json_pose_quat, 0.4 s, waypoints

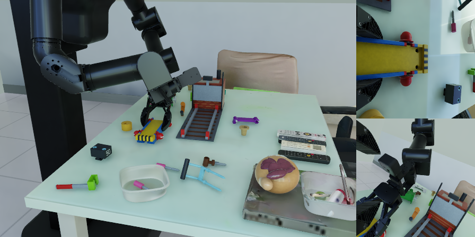R 249 22 208, -36 91 -21, 45 -3 -89, 83. L 203 50 19, 3 -70 -71, -100 -4 0, 68. Camera 648 -1114 556, -26 89 -37, 96 28 0
{"right": {"position": [0.249, 0.022, 0.208], "rotation": [0.626, -0.719, -0.301, -0.012], "gripper": 0.083}, "left": {"position": [0.203, 0.050, 0.019], "rotation": [0.263, 0.667, -0.641, 0.273], "gripper": 0.068}}

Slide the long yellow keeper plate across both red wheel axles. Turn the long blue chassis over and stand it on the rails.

{"right": {"rotation": [0.627, -0.719, -0.300, -0.012], "gripper": 0.084}, "left": {"position": [0.205, 0.052, 0.063], "rotation": [0.226, 0.636, -0.665, 0.320], "gripper": 0.027}}
